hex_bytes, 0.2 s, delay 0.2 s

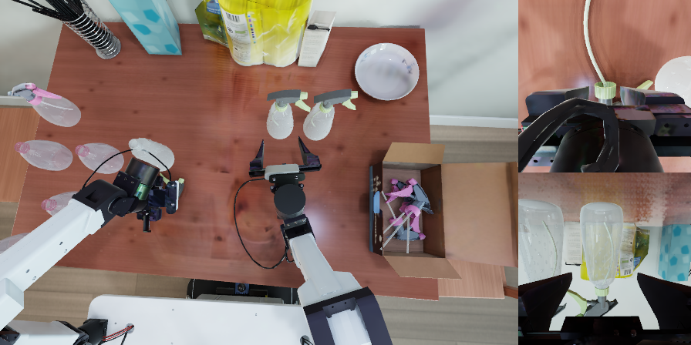R 21 610 191, -7 20 98, -100 0 -7, 87. L -322 692 64, -7 99 13, 3 -13 99, 42. Camera 713, -6 98 19, 100 6 0

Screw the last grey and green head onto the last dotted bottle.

7AE8017B78008008000007FD7FA800800800800862
